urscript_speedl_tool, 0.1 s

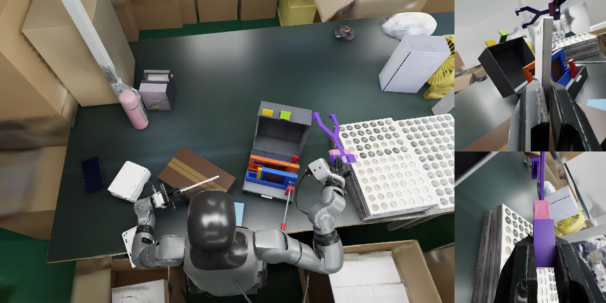R 335 807 400, 32 25 91, 55 -83 4, 14. L -176 954 354, 93 -25 29, 36 34 -87, 6. Camera 1120, -2 88 47, 100 2 0

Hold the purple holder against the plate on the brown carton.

speedl(in_tool([0.151, 0.060, 0.042, 0.39, 0.59, 0.10]), a=5) # right
rq_move(255) # right
speedl(in_tool([0.000, 0.000, 0.000, 0.00, 0.00, 0.00]), a=5) # left
rq_move(255) # left
